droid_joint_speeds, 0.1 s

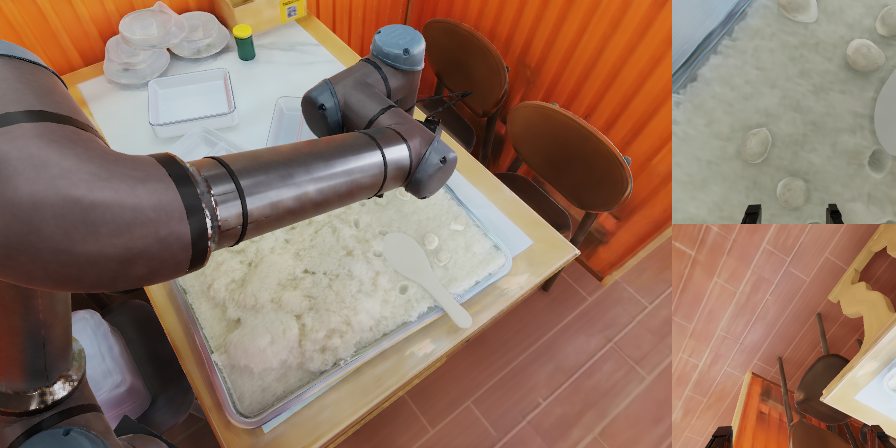R joints 46 -126 109 -95 -71 -42, 377 -365 428, 48 -1 -88, -3 100 -3, 88. L joints 66 -63 88 -115 -91 -119, 644 166 116, 0 0 -100, -99 -10 0, 45. Camera 128 13 795, 48 24 -84, 44 -90 0

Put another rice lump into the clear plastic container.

[0.00, 0.00, 0.00, 0.00, 0.00, 0.00, 0.00, -0.02, 0.05, 0.02, -0.06, 0.00, -0.02, 0.48]
